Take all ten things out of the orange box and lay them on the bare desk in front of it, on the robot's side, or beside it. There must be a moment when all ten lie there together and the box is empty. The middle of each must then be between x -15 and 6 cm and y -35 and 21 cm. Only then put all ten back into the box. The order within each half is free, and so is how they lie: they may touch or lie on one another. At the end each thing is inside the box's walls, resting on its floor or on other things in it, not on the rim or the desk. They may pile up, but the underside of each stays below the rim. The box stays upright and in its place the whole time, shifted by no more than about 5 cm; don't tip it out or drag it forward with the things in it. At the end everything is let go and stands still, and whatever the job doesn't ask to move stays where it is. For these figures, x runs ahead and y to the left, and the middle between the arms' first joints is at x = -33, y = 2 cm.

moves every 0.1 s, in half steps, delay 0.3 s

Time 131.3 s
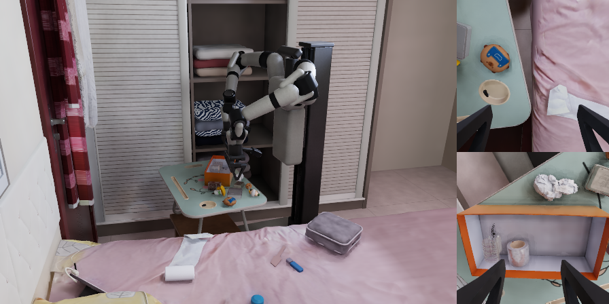C519 R500667735505600503487504401051e512568807 L506664640500600500522500403079e571564632

R579596393493494489500e444634421
R595584384490496488500e464636420
R594564386489498489500e482624423
R582540403488500491500e496600437
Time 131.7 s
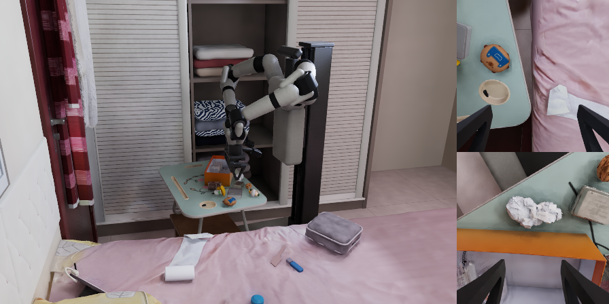C519 R507685722508600505489506401051e500585796 L506664640500600500522500403079e571564632

R553520434491502495500e502562460
R521506472e502526484
R503502493
R497500497
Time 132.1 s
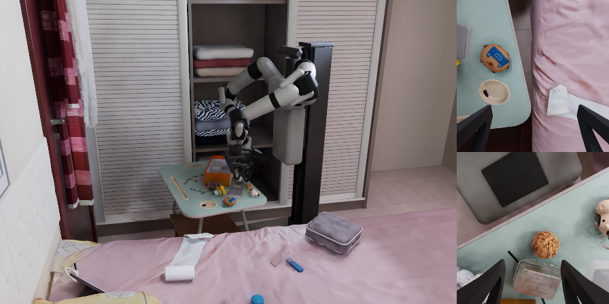C519 R525696701516599498489500401051e496607783 L506664640500600500522500403079e571564632

hold
hold
R498512499
R497524501
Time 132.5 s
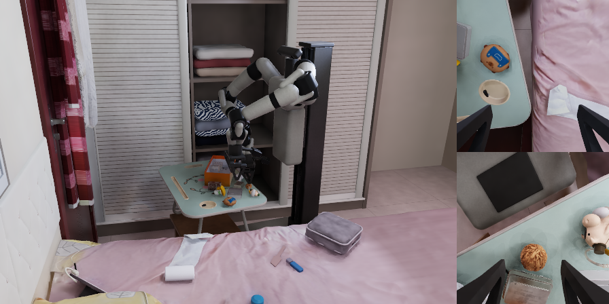C519 R525697701515599498489500401051e496609781 L506664640500600500522500403079e571564632

R500522500
R507520494
R507522492
R506516496
R506510496
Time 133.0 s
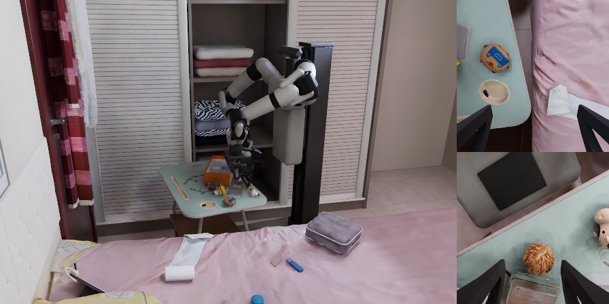C519 R523701702515599499487501401051e497611781 L506664640500600500522500403079e571564632

R505508493
R504506495496496499460
R507500494496496499460
R504498495498498499463
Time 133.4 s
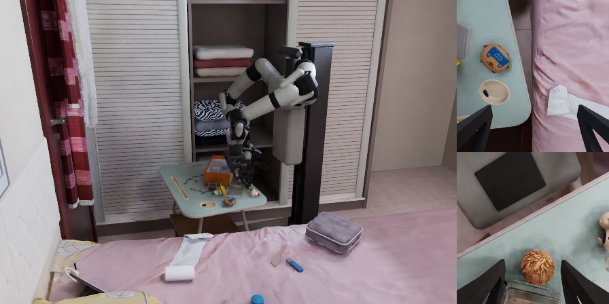C519 R523704702515599499487501401051e497613781 L506664640500600500522500403079e571564632

R504498495498500499472
R504498495498498499472
R504498495498498499472
R503482497
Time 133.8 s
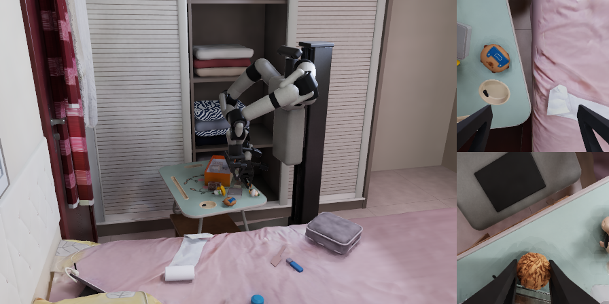C519 R524704702515599499488501401028e497613781 L506664640500600500522500403079e571564632

R503468497
R493440508
R475426527
R449426551503504503490
R435434570502504501490
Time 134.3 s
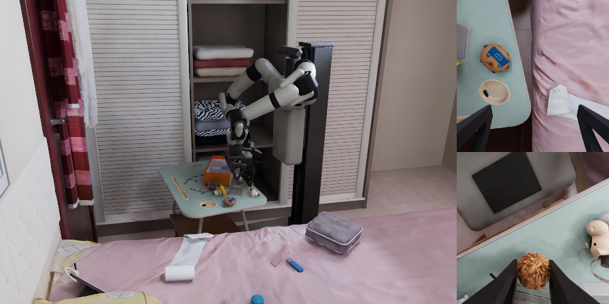C519 R525700700516599497490498400028e497610782 L506664640500600500522500403079e571564632

R430440583504506501490
R429438580501506503490
R460460545
R483486517
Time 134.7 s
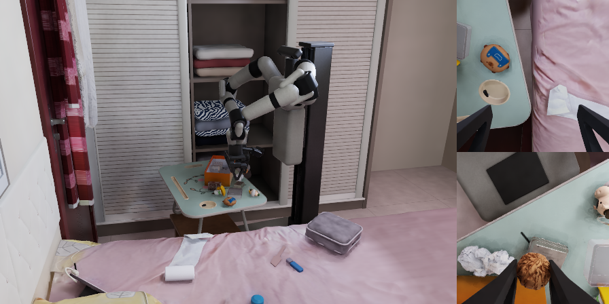C519 R515685712516599498488500401028e498596793 L506664640500600500522500403079e571564632

hold
R504498500
R504498500
R504498500
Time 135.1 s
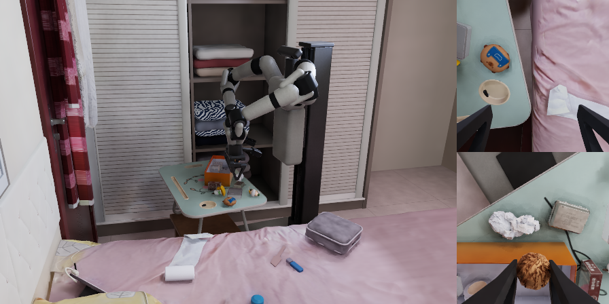C519 R508680718514599498487500401028e501587800 L506664640500600500522500403079e571564632

R503498499
hold
hold
R483506517e504492506
R448516557e517472523
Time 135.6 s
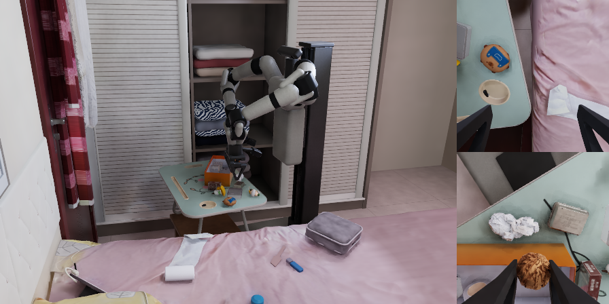C519 R509680718515599497487499401028e502586801 L506664640500600500522500403079e571564632

R414520598e529456537
R417514595505506504490e528460532
R459502546e514480514
R489496507
R497496497
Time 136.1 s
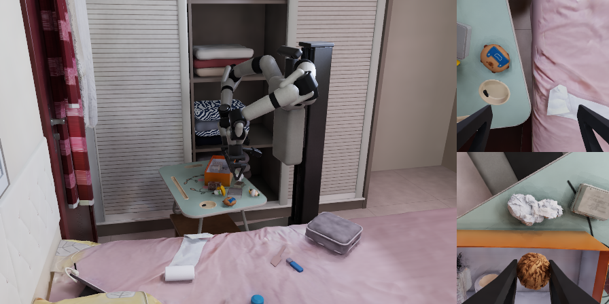C519 R500683730516599497488499401028e504582804 L506664640500600500522500403079e571564632

R497496497
R496498499
R496496499
R496498499
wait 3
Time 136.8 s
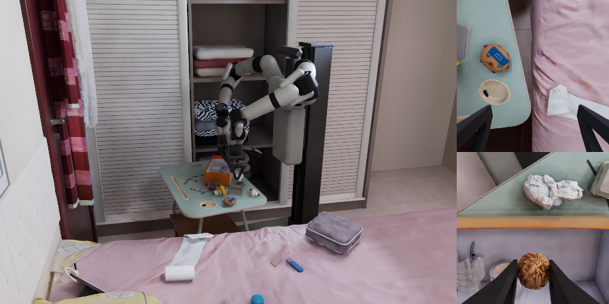C519 R497683734515599498486500401028e506580806 L506664640500600500522500403079e571564632

hold
R499512497
R500524496
R500526496
R502530501
R499532502
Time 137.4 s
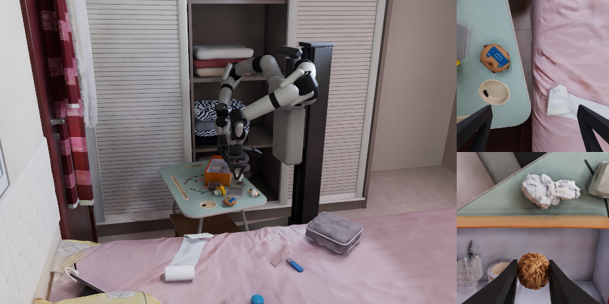C519 R497683733515599497487499401028e506581806 L506664640500600500522500403079e571564632

R500536504
R500536504
R501524503
R501526503
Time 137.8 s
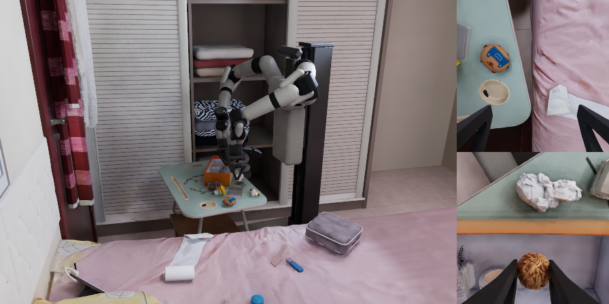C519 R497689732515599497487499401028e504584804 L506664640500600500522500403079e571564632

R499530502
R500536506
R500534504
R501534503
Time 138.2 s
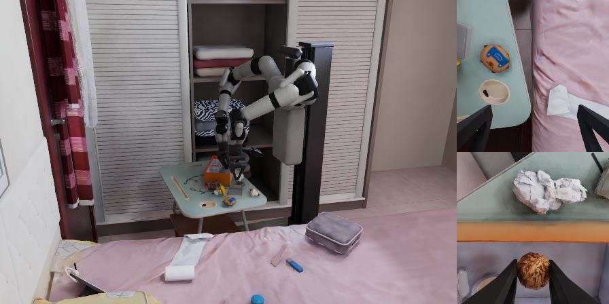C519 R497693732515599497487499401028e503588803 L506664640500600500522500403079e571564632

R501534503
R501534503
R501528503
R501520503
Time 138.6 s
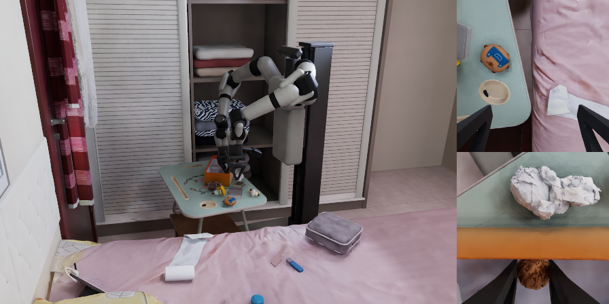C519 R497699732516599497487499401028e502591802 L506664640500600500522500403079e571564632

R499510502502500501514
R497506503502500501508
R499490504502500501507
R499476504
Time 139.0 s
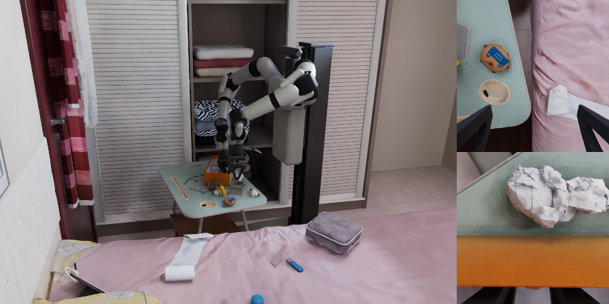C519 R497703732516599497487499401028e501593801 L506664640500600500522500403079e571564632

R500448504
R496430509
R507422488503492503526
R519426467503482503526
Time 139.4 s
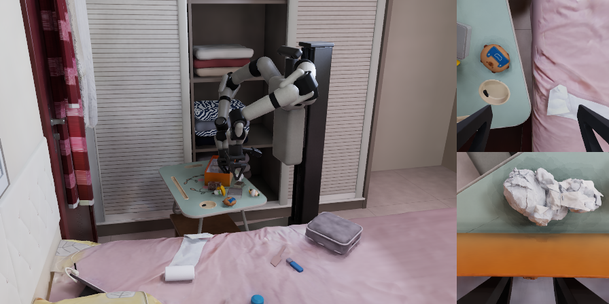C519 R497697731516599497488499401036e502591801 L506664640500600500522500403079e571564632

R519456473501486503514
R507488494
R499504508
R501506509
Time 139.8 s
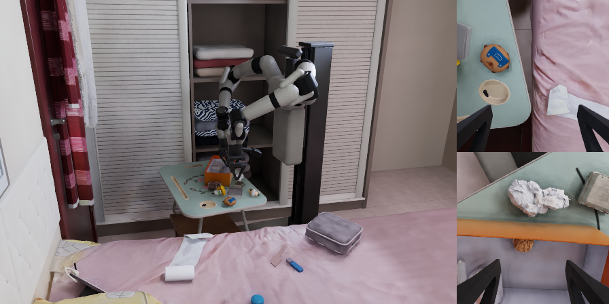C519 R500683726514599497496498400061e503584802 L506664640500600500522500403079e571564632

R501506509
R501506509
R500504506
R499502504
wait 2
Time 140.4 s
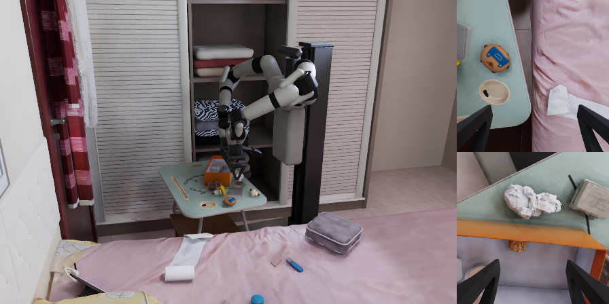C519 R500683726514599498496499400061e502583802 L506664640500600500522500403079e571564632

hold
R502500494500494500500e496502494
R510502478498480499500e488506481
R523500457495458502500e476512461
R534496438494436504500e467514440
R535494430495424507500e463512424
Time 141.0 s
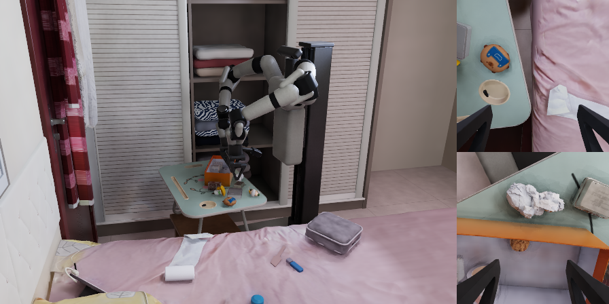C519 R500684726514599500500500400061e501584799 L506664640500600500522500403079e571564632

R534496432498416510500e463512411
R536496439502412511500e468508404
R529496447505414515500e475504403
R518496453506420517500e484498406
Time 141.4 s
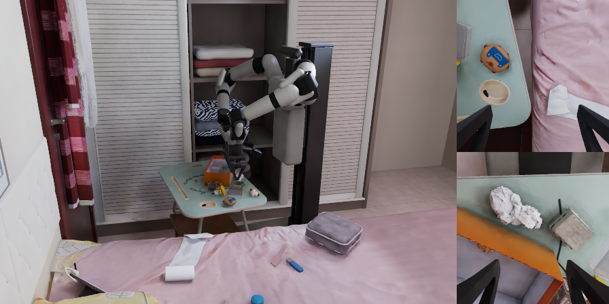C519 R507684716511599503542498409061e496586789 L506664640500600500522500403079e571564632

R510494461507432515500e491496417
R504492472506448513500e496494437
R501494481503468508500e498494461
R500498494502486505500e500496483
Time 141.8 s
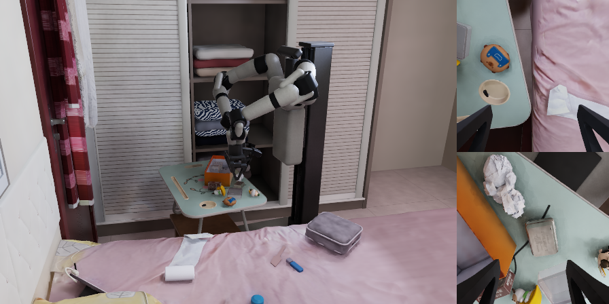C519 R512685707497599510584507447061e492587772 L506664640500600500522500403079e571564632

hold
hold
R499496497
R497496497
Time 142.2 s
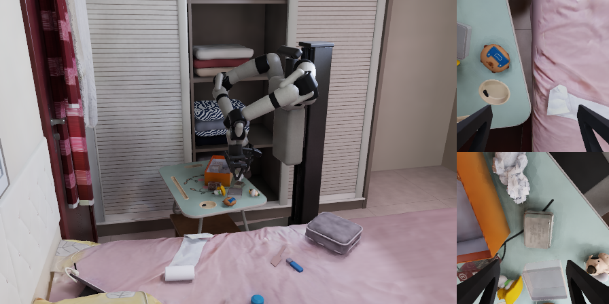C519 R512684704491599511592513463061e491587765 L506664640500600500522500403079e571564632

R499496497
hold
hold
hold
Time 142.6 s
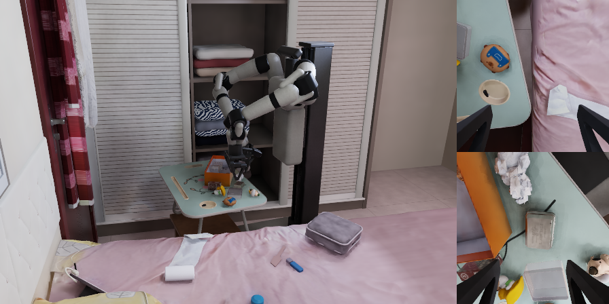C519 R512684704490599511592513464061e491587764 L506664640500600500522500403079e571564632

hold
R501512503500498500500
R501524503501496498500
R507528505
R509530505
R507532503
R506534500
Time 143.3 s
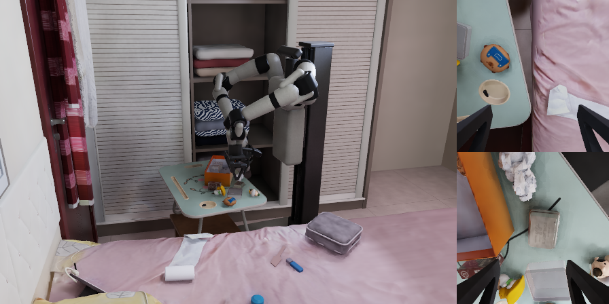C519 R511687704488599511593515466061e491589764 L506664640500600500522500403079e571564632

R510524502
R509524499
R505528498
R506534500
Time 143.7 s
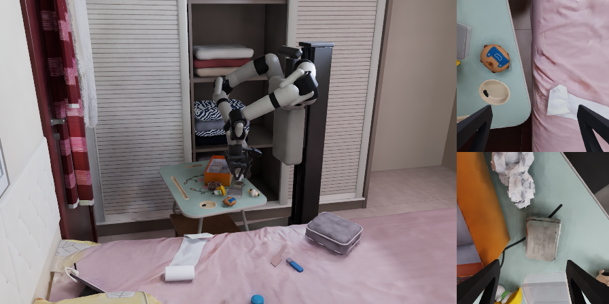C519 R511691705489599512593515467061e491592763 L506664640500600500522500403079e571564632

R508534501
R509534499
R509524499
R509524499
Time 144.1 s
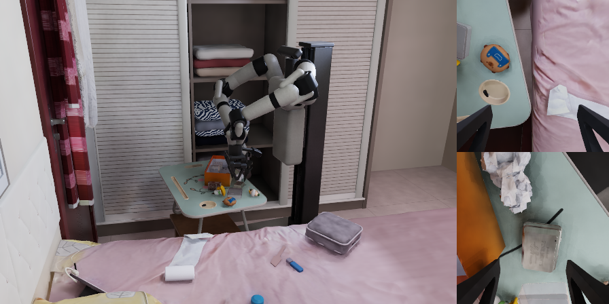C519 R511696705489599512593515467061e491595762 L506664640500600500522500403079e571564632

R505528498
R506524500
R509516499
R508512497
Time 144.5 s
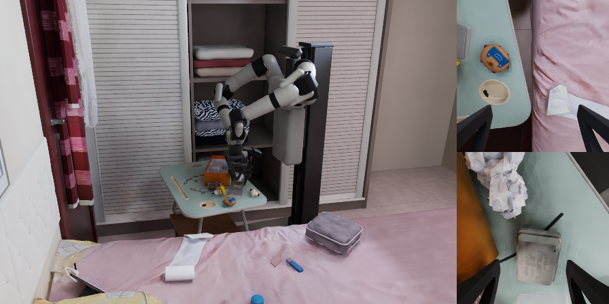C519 R511701704489599511593515467061e492599761 L506664640500600500522500403079e571564632

R504510500498502499460
R506506500499502497460
R506504500499502497460
R508504501499502497460
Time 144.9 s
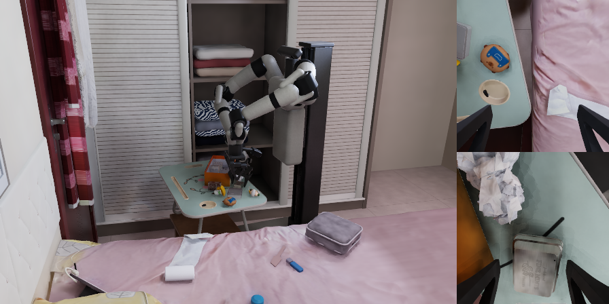C519 R511703704488599511593515467053e492601761 L506664640500600500522500403079e571564632

R506504500499502497460
R506504500499502497460
R506488500
R506472500
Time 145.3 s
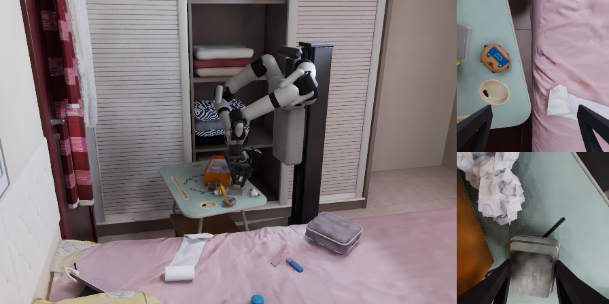C519 R511704704488599511593515467040e492601761 L506664640500600500522500403079e571564632

R502442501
R492420503
R481410527501512503490
R475414555501522503490
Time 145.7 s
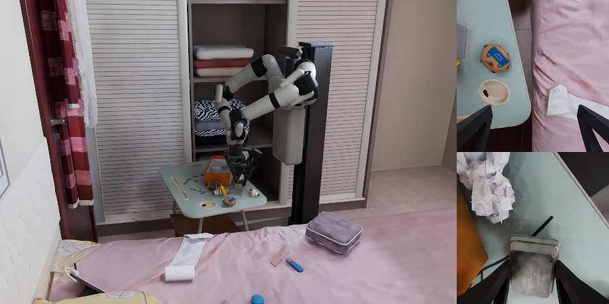C519 R514700704491599510593512467040e492598762 L506664640500600500522500403079e571564632

R463428582501532503490
R461436592501536503490
R474462558501524503490
R490486520502510501490
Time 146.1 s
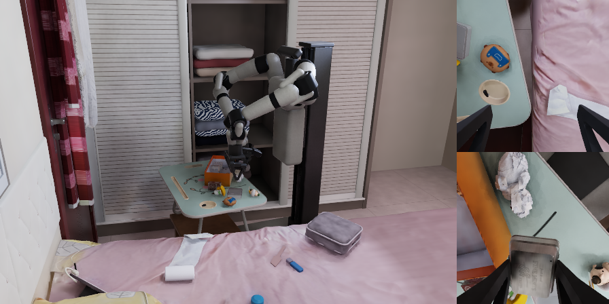C519 R512684710492599511590512458040e492586771 L506664640500600500522500403079e571564632

hold
hold
hold
hold
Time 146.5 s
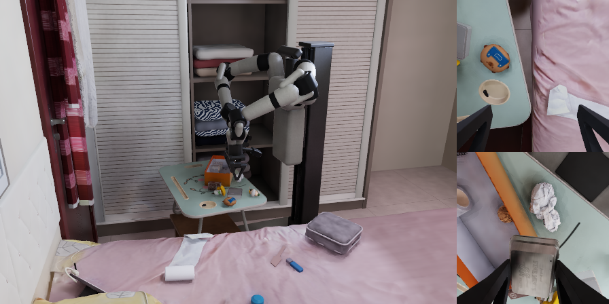C519 R507677720492599513583514446040e495577782 L506664640500600500522500403079e571564632

R497502507500508500490e503498510
R490508533499532497490e513492535
R480514565500562494490e526486566
R471520598501584492490e543480589
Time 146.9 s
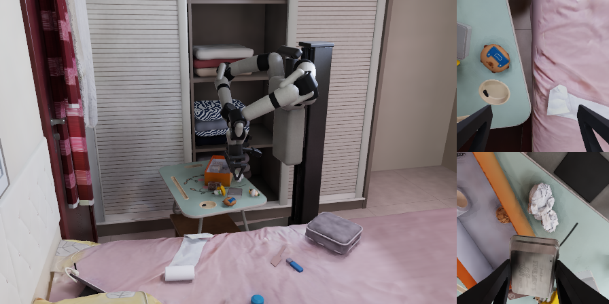C519 R507677720493599513583513445040e496576784 L506664640500600500522500403079e571564632

R465518611500598496490e557474597
R468518625503602499490e567472594
R471514622503592503490e570474580
R481510602503574503490e560478561
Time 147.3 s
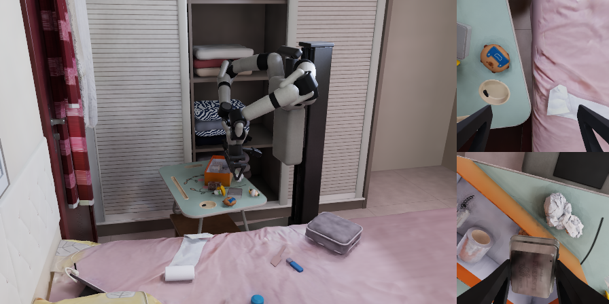C519 R502680733501599513550511414040e501574794 L506664640500600500522500403079e571564632

R494504566504548501490e540486536
R502502529500520500490e518494515
R506500502
R505500498
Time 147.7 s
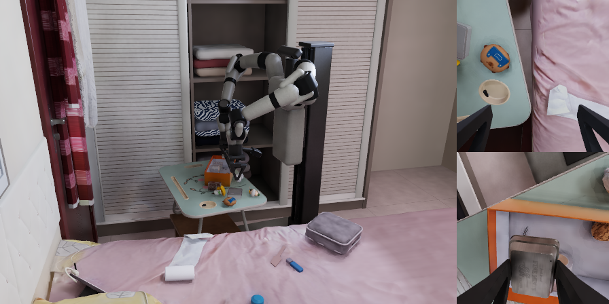C519 R496683755507599513493514401040e512569808 L506664640500600500522500403079e571564632

R503498497
R503498497
R503500497
hold
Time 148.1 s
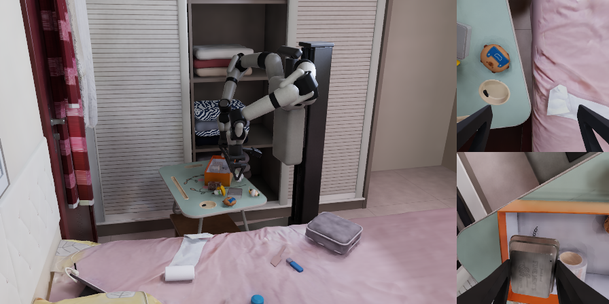C519 R496683757508599513488514402040e514569810 L506664640500600500522500403079e571564632

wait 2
R504510500
R506522500
R507522505
R500524504
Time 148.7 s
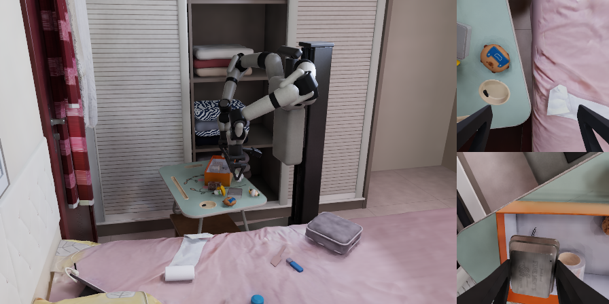C519 R497683757508599512488513402040e514569810 L506664640500600500522500403079e571564632

R494528504
R497524503
R499524502
R497528503
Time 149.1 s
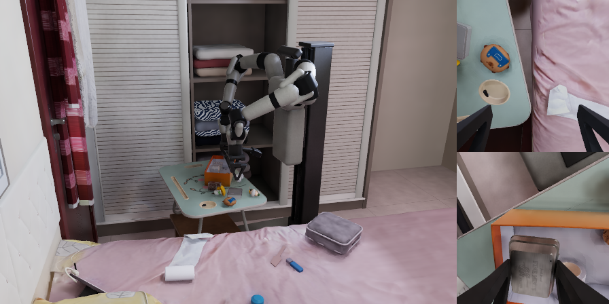C519 R498687757509599511488512402040e512571809 L506664640500600500522500403079e571564632

R496524505
R497524501
R496530500
R497524503
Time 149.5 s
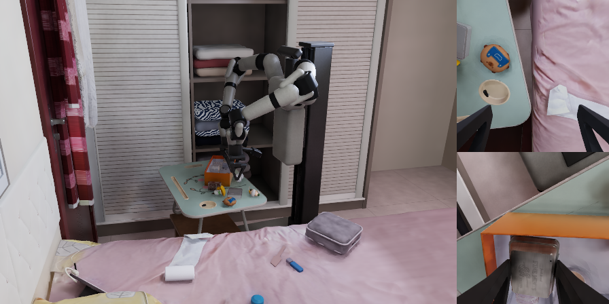C519 R499691757509599511488513402040e511574808 L506664640500600500522500403079e571564632

R497524503
R495528502
R497524503
R498522499
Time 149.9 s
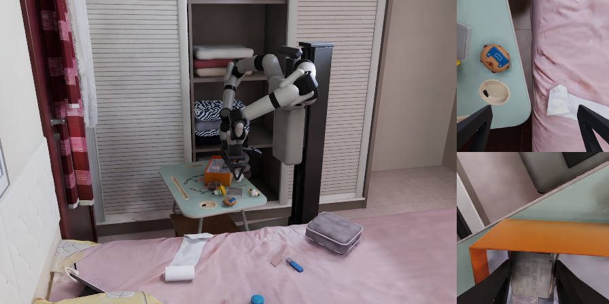C519 R499695757510599512488513402040e509577807 L506664640500600500522500403079e571564632

R494528500
R495524502
R496514500
R494510498
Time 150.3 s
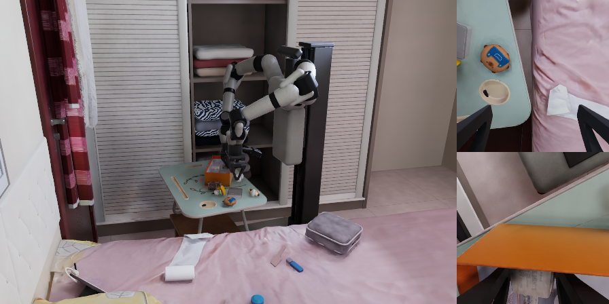C519 R499701757510599512488513402040e507580806 L506664640500600500522500403079e571564632

R492508499501500503514
R493506502501500503510
R493486502501500503509
R493468502
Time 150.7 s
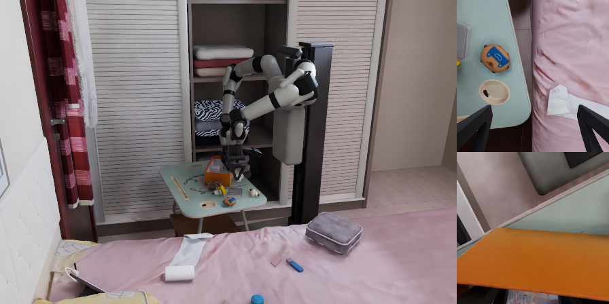C519 R500703757510599512488513402040e506582805 L506664640500600500522500403079e571564632

R491436496
R492414499
R486414465500502504500
R478424434497506507500
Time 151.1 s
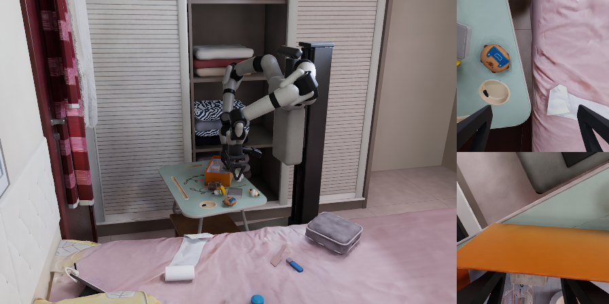C519 R499699756509599511488512401049e507579806 L506664640500600500522500403079e571564632

R475430409493506508500
R479434404493504508500
R480436407495504507500
R484436406495504507500
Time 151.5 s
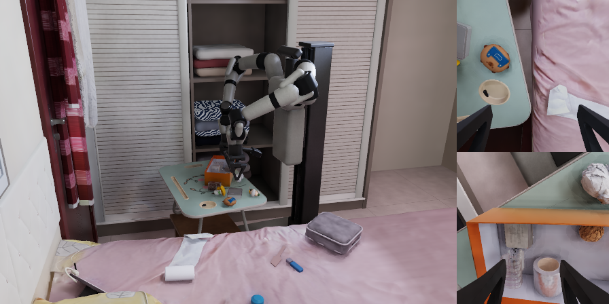C519 R497681744507599508485509402049e509572806 L506664640500600500522500403079e571564632

R488462442498502506500
R496488481
R500502506
R497502507
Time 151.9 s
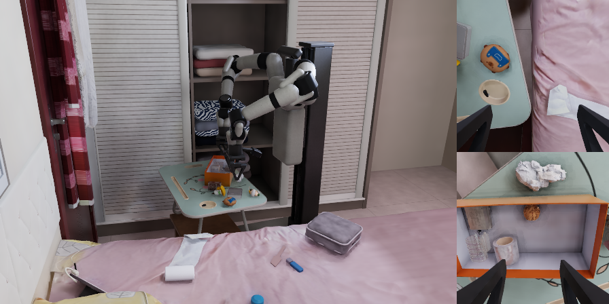C519 R494669726503600503482503402049e506570802 L506664640500600500522500403079e571564632

R497502507
R499502504
hold
hold
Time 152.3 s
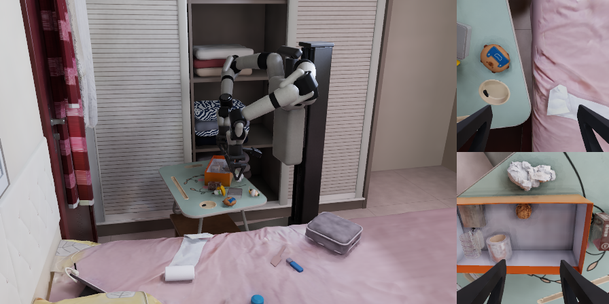C519 R494669726503600504483504402049e505570801 L506664640500600500522500403079e571564632

hold
R494506493e494508493
R479522475501498503500e477526476
R466544444502498505500e455554451
R464558407500496506500e444580427
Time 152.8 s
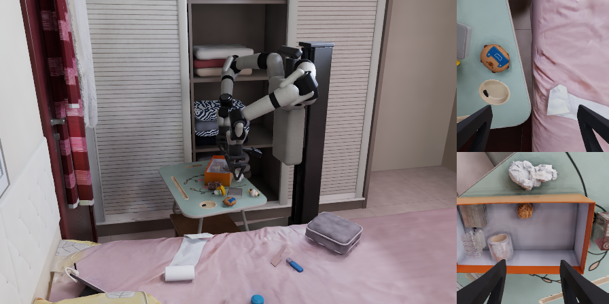C519 R494669727503600505482505402049e503572799 L506664640500600500522500403079e571564632

R475566379498496506500e446600411
R490564362495498502500e458608401
R507556353490502498500e474606400
R516544361488504498500e488594408
